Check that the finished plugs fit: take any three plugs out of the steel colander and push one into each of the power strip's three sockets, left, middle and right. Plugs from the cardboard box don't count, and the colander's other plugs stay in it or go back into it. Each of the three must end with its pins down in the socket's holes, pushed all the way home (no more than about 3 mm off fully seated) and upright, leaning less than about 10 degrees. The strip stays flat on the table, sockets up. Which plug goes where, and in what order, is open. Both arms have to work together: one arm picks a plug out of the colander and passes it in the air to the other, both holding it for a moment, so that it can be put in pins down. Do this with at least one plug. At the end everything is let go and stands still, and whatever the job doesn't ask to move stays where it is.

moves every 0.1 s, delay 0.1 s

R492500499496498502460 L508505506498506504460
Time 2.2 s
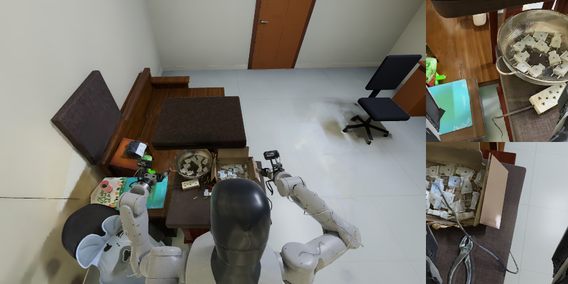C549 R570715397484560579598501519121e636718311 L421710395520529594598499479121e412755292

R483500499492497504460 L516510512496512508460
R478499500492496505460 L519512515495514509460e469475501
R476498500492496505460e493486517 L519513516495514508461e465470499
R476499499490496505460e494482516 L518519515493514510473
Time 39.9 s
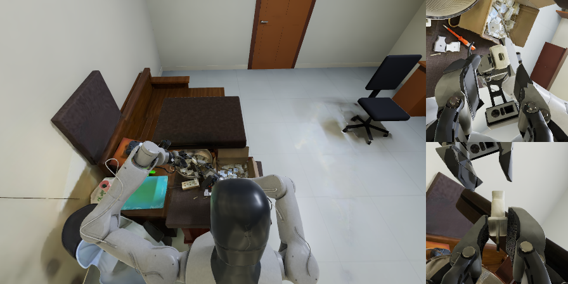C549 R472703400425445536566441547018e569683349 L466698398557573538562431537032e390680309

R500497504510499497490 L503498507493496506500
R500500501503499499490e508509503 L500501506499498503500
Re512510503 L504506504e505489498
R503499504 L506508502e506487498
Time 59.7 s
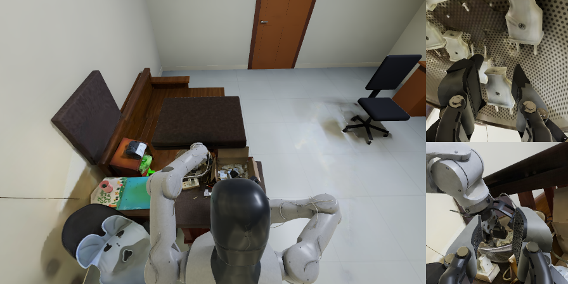C549 R518714389444459572563535569031e623703332 L458755418473594521523528407027e448660339

L509478493503504496490
L515470491505497489490
L514471494506497489490
L515472494505496488490
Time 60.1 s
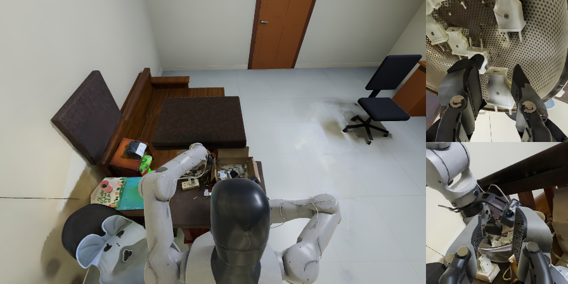C549 R518714389444459572563535569031e623703332 L463746415482595526525530408025e443653334

L518470491504493485490
L518470493504491484490e473490484
Re502505498 L517475493504491484490e473495487
Re502505498 L516481493502490484490
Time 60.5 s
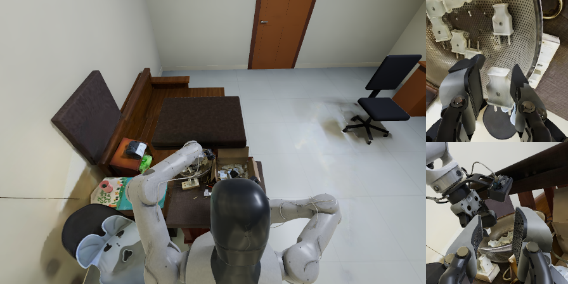C549 R518714389443459572563534569031e623704331 L470737411500596530542527413023e435649328

L514483494501489485490
L512485497501488486490
L511487497501488487490
L510489497501487487490
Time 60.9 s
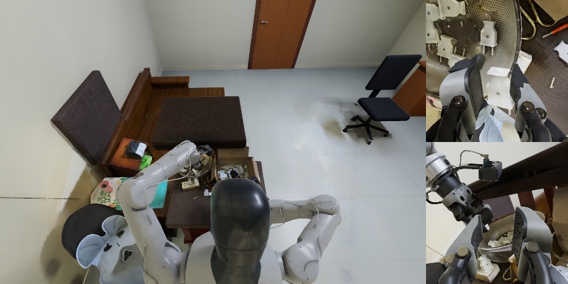C549 R518714389444459572563535569031e623705331 L475732408514594531561516423023e427648324

L510491497500487487490
L509491498500487487490e481506495
L508491499500487487490e480507495
L508492498499487487490
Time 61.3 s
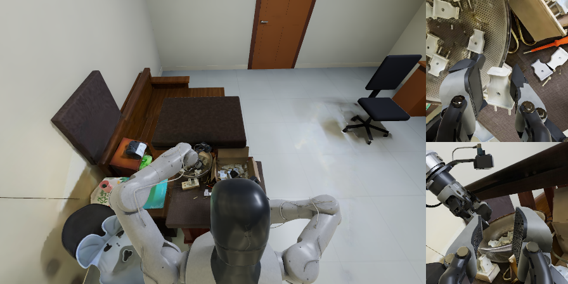C549 R518714389444459572563535569031e624705331 L478729407525590535578503437023e421649322

L508492497499487488490
L507491498500487488490
L507489499501487487490
R490501501498501501500 L506487498500487487490
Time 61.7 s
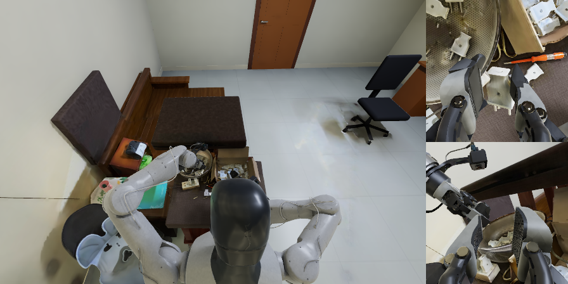C549 R518714389444459572563535569031e622705332 L481727406534585540588487454023e415651319

R481501502495503500500 L506486497500487488490
R476501501495503500500 L506485498501487488490
R476499500496503501500 L507485497501487488490e481512493
R475501498496503501500 L506485497501487488490e481513493
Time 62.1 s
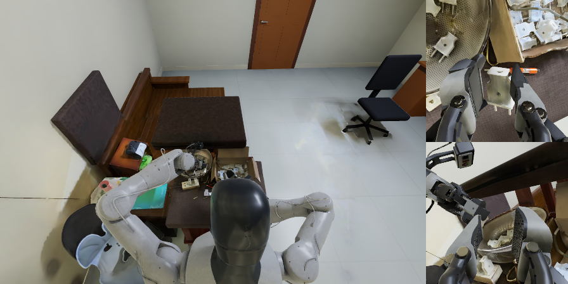C549 R511715390448464578568539563031e617708336 L483722405539579547592471472023e409654316

R474500494496502500500e479519512 L507486496501487487490
R475500491496502500500e481520509 L505488497501488488490
R479500492495502500500 L505490497501490490490
R481500492496501500500 L504492498501491493490
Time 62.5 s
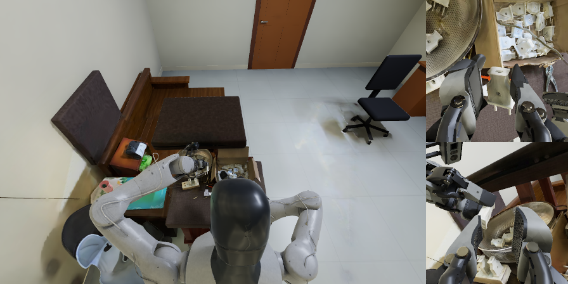C549 R502715388452470582571541557031e610713340 L485718404543571555589455488023e404658313

R489498494 L503495498501496497490
R490500496498500500500 L502494498501496496490
R491500499 L502493499501493494490
R490498498499501500500 L502494499501493494490
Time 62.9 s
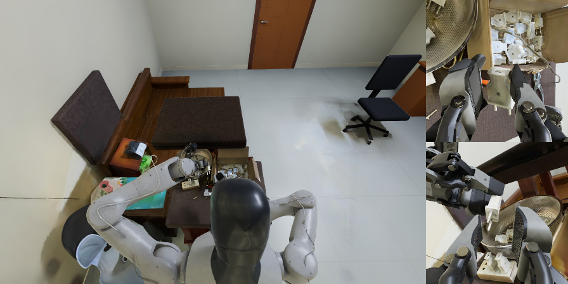C549 R498715387452472583571543555031e605715342 L486716403543568560586449496023e402659312

R492499499 L502495498501494495490
R494499499 L501496499501497497490
R496500502499500500500 L502496499501496496490
R496500504 L502494499501493494490
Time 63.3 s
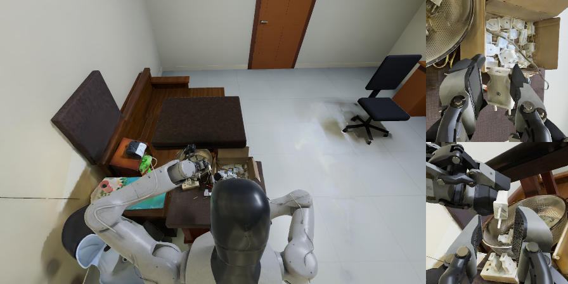C549 R496715387453473584572543554031e602716344 L487714403543564564582443501023e400661311

R495499505499501500500 L503494498501492494490
R496499504 L503494498501494495490
R497499501 L501497499500498498490e497506501
L499498500e498505501
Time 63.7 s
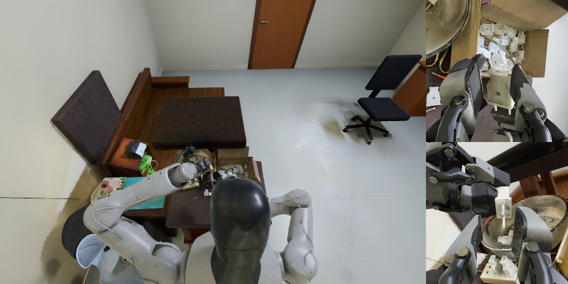C549 R495714388454473585573543553031e601717344 L488713401542561567578438508023e399662311

L500498501
L499497502
L499498502
L499498502
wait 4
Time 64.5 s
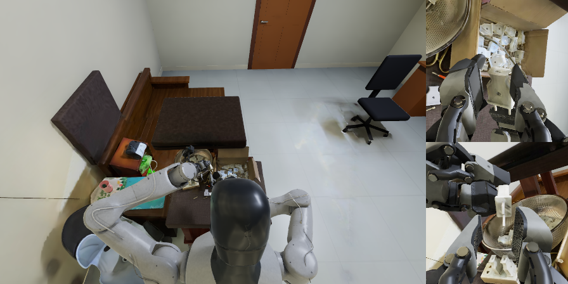C549 R494714388454474585573544553031e600717345 L488713402542561567578438508023e399663311

R499500507502503500500
R498500514505506500500
R494498518504504500500
R490495519
R493494512
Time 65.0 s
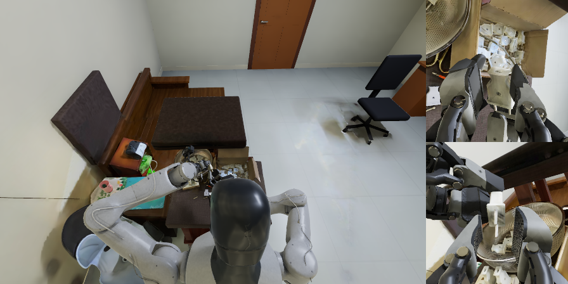C549 R492714395459470586576541551031e597718346 L488713402542561567578438508023e399663311

R498496504
R499499500500499500475
R500499500500499499475
R500500500500500499486
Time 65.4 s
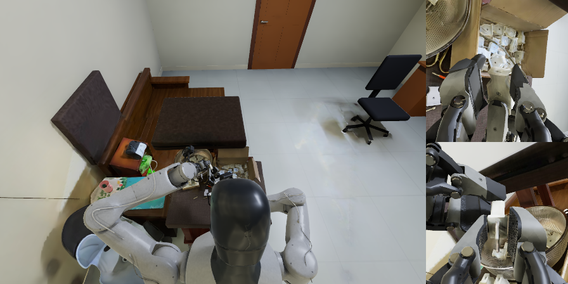C549 R492713396458470586575541551018e595717346 L488713402542561567578438508023e399663311

R500500499500500500489
R500500499500500500489
R500500500500500500489
L500500499500500500519
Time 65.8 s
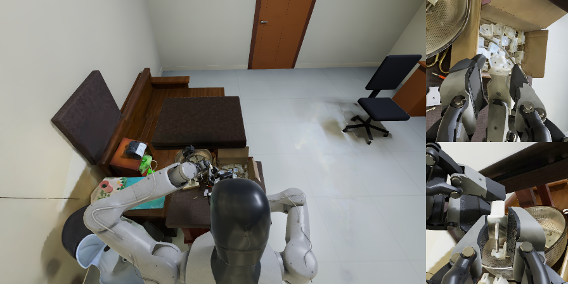C549 R492713396458470586576541551018e596716346 L488713402542561567578438508023e399663311

L500500499500500500519
L500500500500500500515
hold
hold
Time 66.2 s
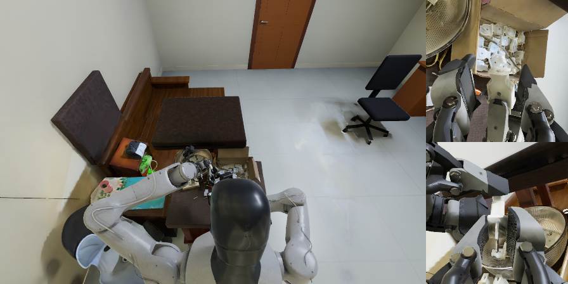C549 R492713396458470586576541551018e596716346 L488713402542561567578438508040e398663311

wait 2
L495493492
L490487485
R495496498507499496490 L487482484494499499500
R491493497513498493490 L485480486487499498500
